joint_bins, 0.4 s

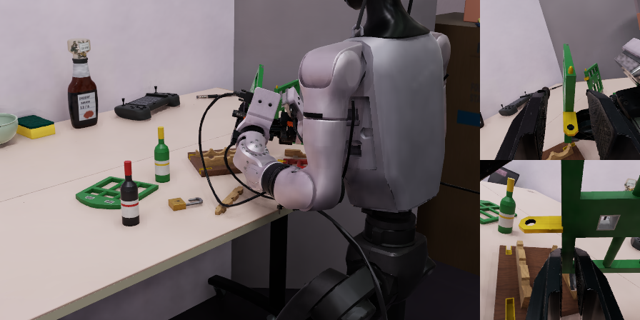R joints -10 -15 18 -4 -3 -11 17, 319 -21 87, 76 65 5, 60 -73 32, 10. L joints -4 10 -13 -7 -2 -27 -31, 275 14 146, 61 -73 31, -66 -68 -31, 31. Camera -585 954 466, 66 -68 -32, -72 -69 0

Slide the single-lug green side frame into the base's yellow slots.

130 128 128 126 128 128 128 0 128 128 128 128 128 128 128 94
